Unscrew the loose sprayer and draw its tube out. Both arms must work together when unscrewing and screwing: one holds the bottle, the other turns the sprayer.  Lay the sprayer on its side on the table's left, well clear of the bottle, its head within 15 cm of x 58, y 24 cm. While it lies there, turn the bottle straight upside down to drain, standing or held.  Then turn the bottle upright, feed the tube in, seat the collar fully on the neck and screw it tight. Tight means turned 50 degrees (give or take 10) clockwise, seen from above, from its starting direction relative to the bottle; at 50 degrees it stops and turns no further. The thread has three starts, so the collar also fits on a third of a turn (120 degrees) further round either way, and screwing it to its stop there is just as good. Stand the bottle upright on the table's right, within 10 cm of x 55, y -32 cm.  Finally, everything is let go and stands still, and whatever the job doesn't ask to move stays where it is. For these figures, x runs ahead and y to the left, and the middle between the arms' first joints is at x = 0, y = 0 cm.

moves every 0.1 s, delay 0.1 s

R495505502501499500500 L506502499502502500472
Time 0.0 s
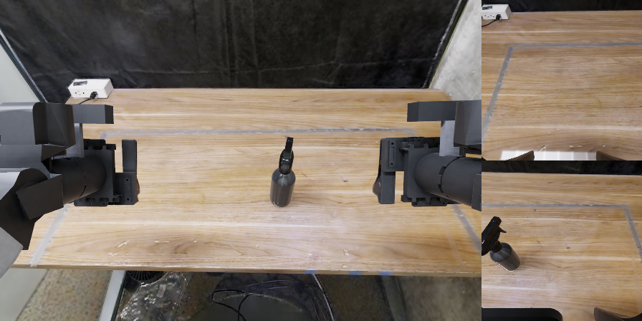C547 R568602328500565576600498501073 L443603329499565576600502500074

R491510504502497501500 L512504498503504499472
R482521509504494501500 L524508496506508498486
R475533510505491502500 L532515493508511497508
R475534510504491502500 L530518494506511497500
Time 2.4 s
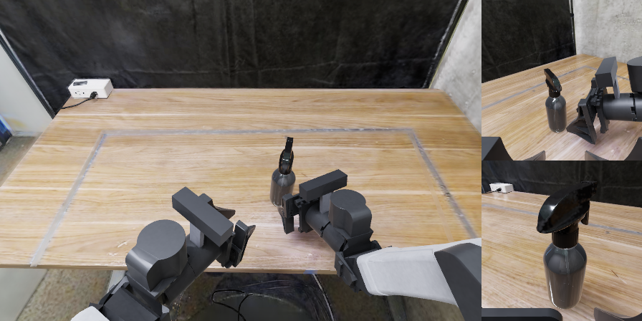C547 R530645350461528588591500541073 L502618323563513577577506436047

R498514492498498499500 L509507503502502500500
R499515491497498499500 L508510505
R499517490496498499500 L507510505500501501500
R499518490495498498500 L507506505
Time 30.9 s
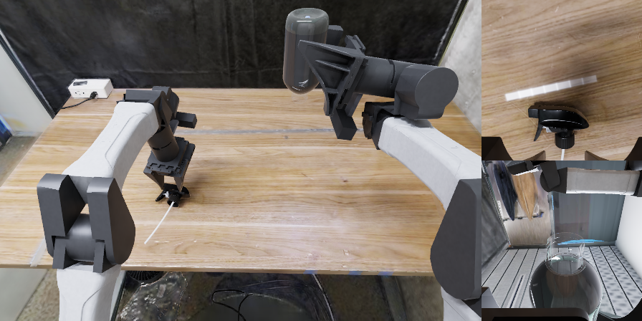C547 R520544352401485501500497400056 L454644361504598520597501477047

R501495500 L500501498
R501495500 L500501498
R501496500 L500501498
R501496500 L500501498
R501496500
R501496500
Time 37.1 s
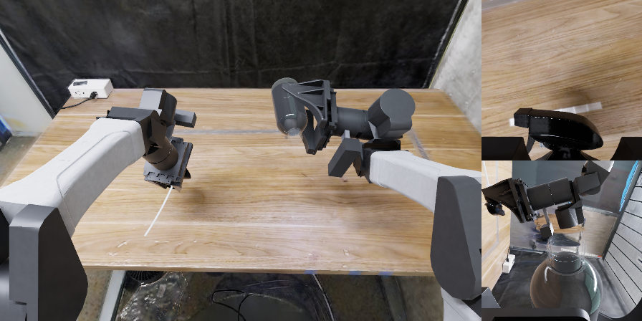C547 R519585371401491511507401485056 L459631353504587549598507480028

R499564495447499503490 L528426505538498495490
R499564490447499503490 L537430505536498495490
R499561486447499503490 L544432504535498495490
R499561481447500503490 L550436503533497495490
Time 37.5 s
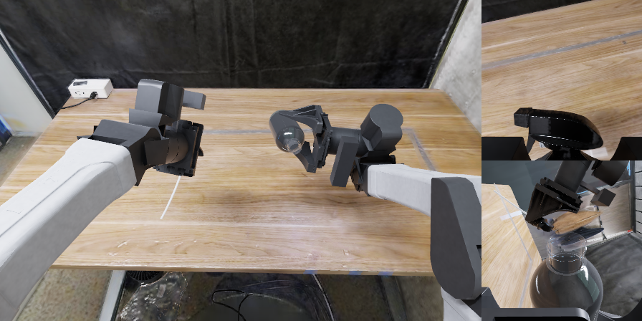C547 R519603369401495513509406533056 L470611353508565576598510481028

R499561477446500503490 L552439501531496495490
R499559472446500503490 L552440500530495495490
R499556468447500503490 L550440499529494495490
R499553464447500502490 L548439498529493495490
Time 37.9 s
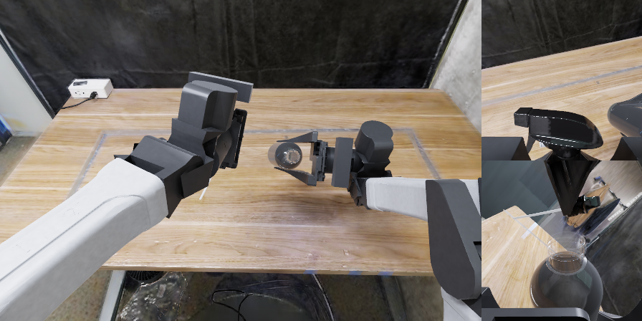C547 R519620364401500514511433573056 L492597352512541590597513481028

R499550461447501502490 L548438500530493494490
R499542462452501502490 L548444503529493494490
R499535463457501502490 L548448504527493495490
R499524469466500502490 L546458504524494496490
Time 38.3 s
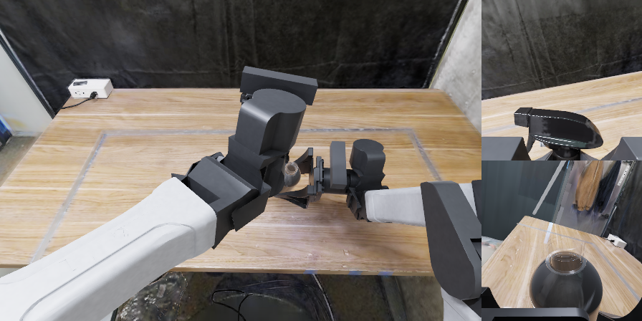C547 R519635354401505515513474596056 L512584351512517598598513486028

R499517474472500502490 L544464503522494496490
R499509481481500501490 L535473503519495496490
R499505486487500501490 L528480503516495496490
R499502490492500501490 L516486502512496496490
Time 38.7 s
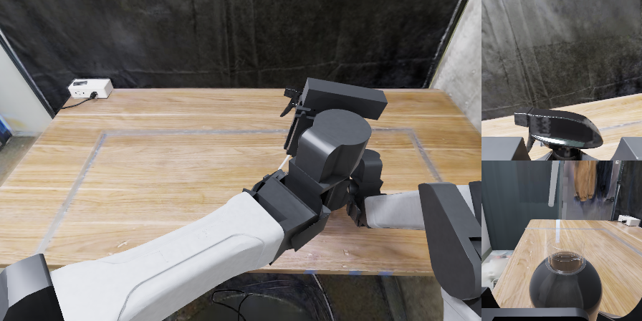C547 R519640349401507514514496599056 L530581351511499599598514489028

R499501491494500500490 L509488502509496496490
R499500492496499500490 L502489501507497497490
R499500493 L499491501505498497490
R499500493 L499493500504499498490
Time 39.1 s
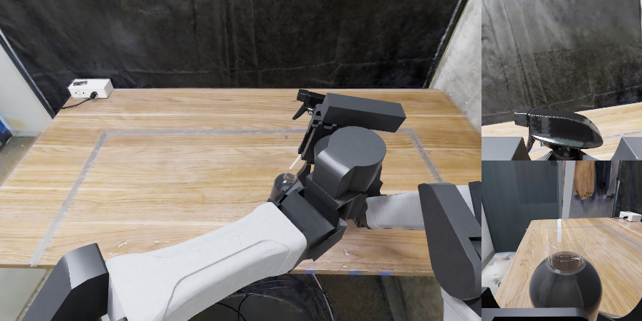C547 R519641348401508514514501599056 L534582352508492599599513493028

R499499494 L499497499
R499498494
R499498494 L499502499
R499498494 L499503499
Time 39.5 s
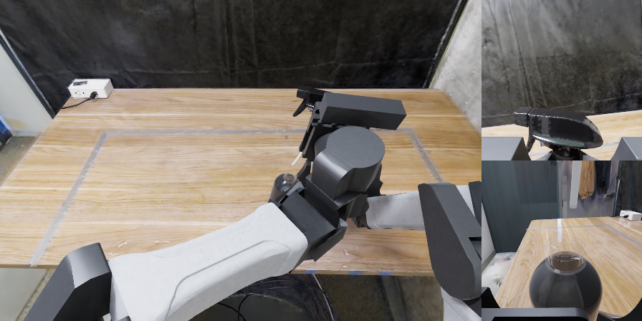C547 R519641348401508514514501599056 L534580352507489599599510494028

R499498494 L499504500
R499498494 L499504500
R499498495 L499503499
R499497495 L499502499
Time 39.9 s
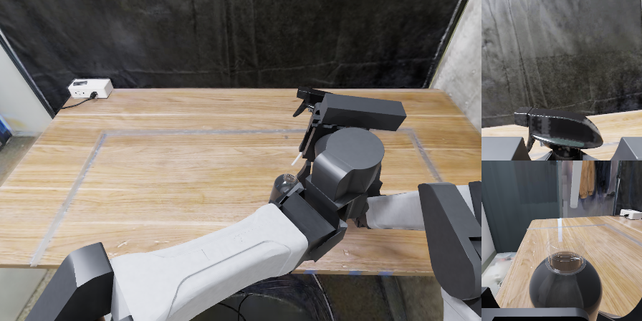C547 R519641348401508514514502599056 L535581352507489599599510494028

R499497497 L499502499
R499497497 L499502499
R499497497 L499502499
R499497497 L499502499
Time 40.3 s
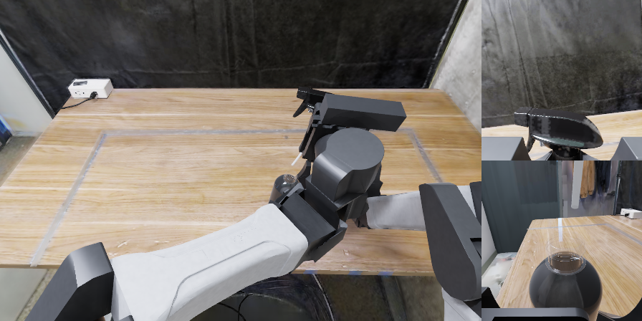C547 R519641347401508514514503599056 L534581352507489599599511494028

R499497497
R499497497
R499497497
R499497497 L499498500
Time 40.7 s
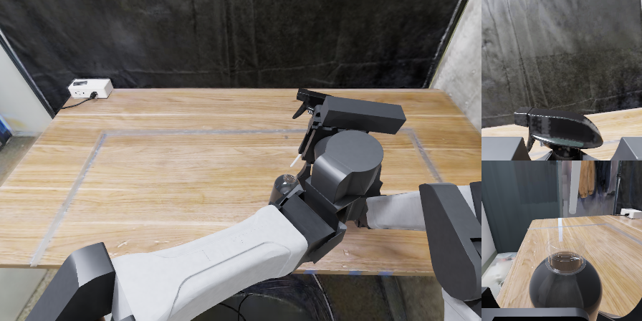C547 R519641347401508514514503599056 L534582352507490599599512494028

R499498498 L499498500
R499498498 L499498500
L499498500
L499498500
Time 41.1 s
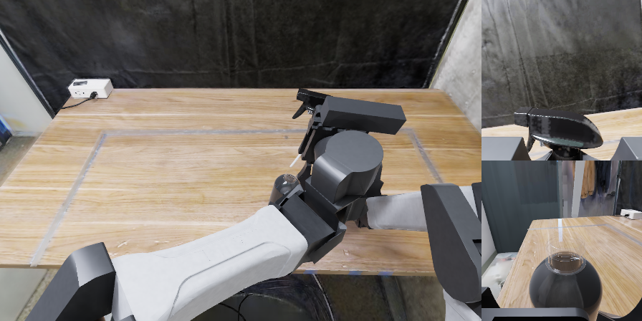C547 R519640347401508514514503599056 L534582352507490599599512494028

L499498500
L499498500
L499500499500498500490
L499502499500496500490
L498507499500495499490
L498512499500494499490
L497522500500495500490
L495529500499497501490
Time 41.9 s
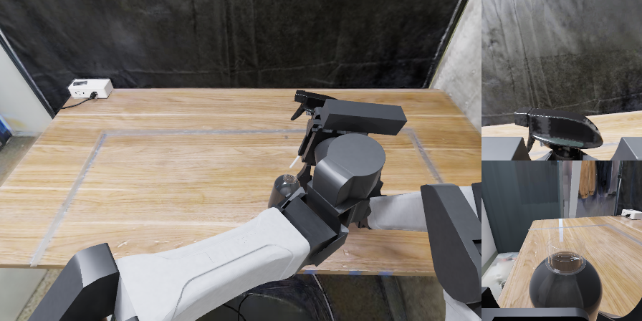C547 R519640347401508513514503599056 L533582351503489599599511498028

L491538501
L489540502
L489539502
R501497503 L488541503
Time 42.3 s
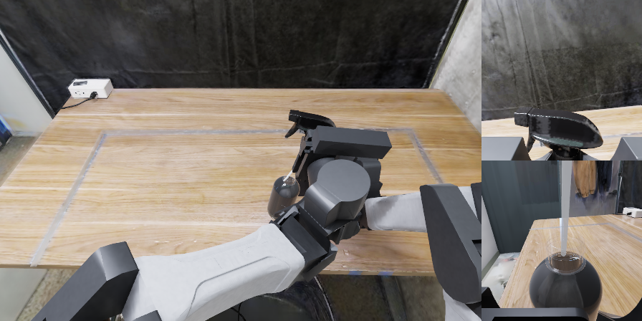C547 R519641346401509513513505599056 L532591350503488599599510498028

R502495506504501500490 L487543505497498503490
R503494507504501500490 L486545506495497505490
R503494507504501500490 L486546508494496507490
R503495506504501500490 L490534507497497504490
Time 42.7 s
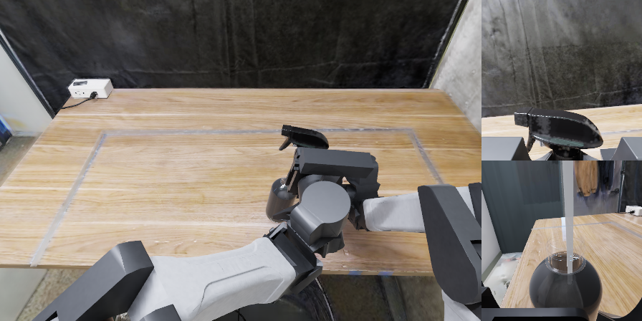C547 R518642345401509512512506599056 L529601349503488599599511498028

R503496506503501500490 L494518504
R503496506503501500490 L495509503501499497490
R503496506503501500490 L496504504501499497490
R503496506503501500490 L496507504
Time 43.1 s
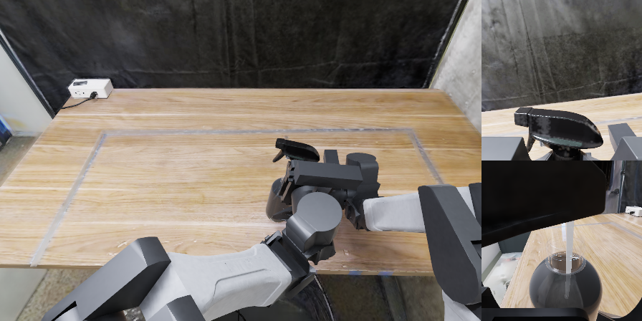C547 R518641345401509512512505599056 L527607350502490599599513499028

R503496506503501500490 L496509504
R503496506503501500490 L495513504
R503496506 L495514505
R502497505 L496511505
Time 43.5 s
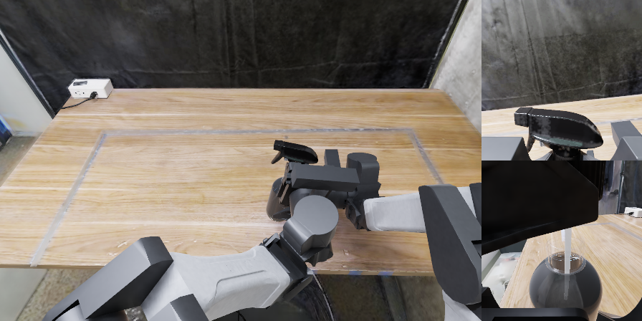C547 R518641345401509512513504599056 L526609350502489599599512500028

R501497504 L498507505
R500498503 L499504504
R500498503 L499504504
R500498503 L499504504
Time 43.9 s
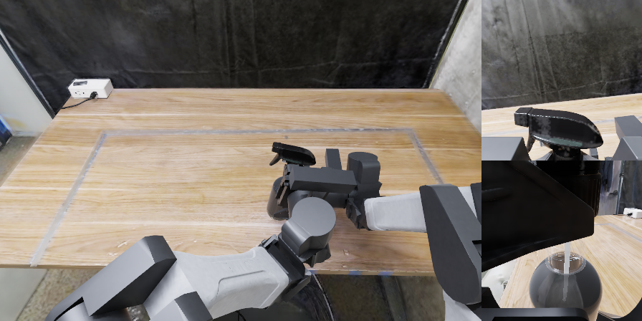C547 R518641346401509513513504599056 L526610350501489599599512500028

R500498503 L499504504
R500498502 L499505504
R500498502 L499505504
L499505504
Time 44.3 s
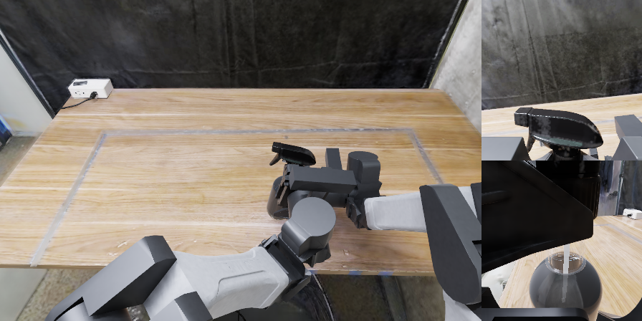C547 R518641346401508513513503599056 L526610350501489599599512500028

L499505504
L499505504
L499504503
L500502502
hold
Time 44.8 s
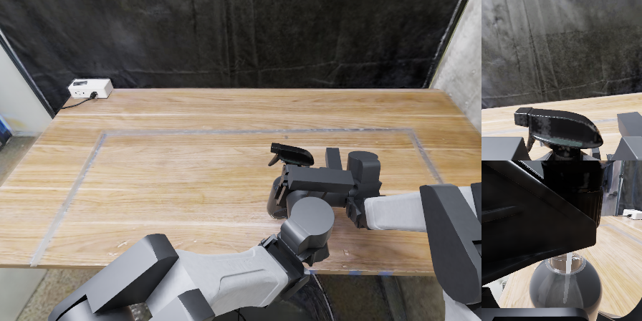C547 R518640346401508513513502599056 L525611351501490599599512501028

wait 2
L500502498500502500490
L499505497
L499509497500504500490
L500509498500505500490
L500511499500506500490
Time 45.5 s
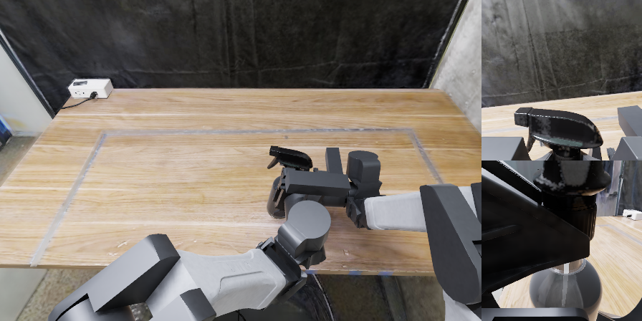C547 R518640346401508513513502599056 L525613350502490599599511499028

L499515499499507502490
L498519499498508503490
L498522498497508505490
L497525498495508507490
